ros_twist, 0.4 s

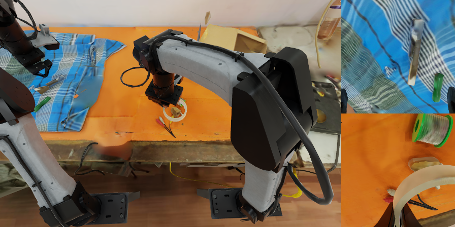R 313 6 77, -2 -1 -100, -41 -91 2, 8. L 461 464 124, 9 31 -95, -63 -72 -30, 98. Camera 57 3 567, 41 -3 -91, -4 -100 2

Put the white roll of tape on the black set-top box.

right_twist: {linear: {x: -0.004, y: -0.027, z: 0.010}, angular: {x: 0.00, y: -0.01, z: 0.00}}
right_gripper: {position: 0.000}
left_twist: {linear: {x: 0.000, y: 0.000, z: 0.000}, angular: {x: 0.00, y: 0.00, z: 0.00}}
left_gripper: {position: 0.098}
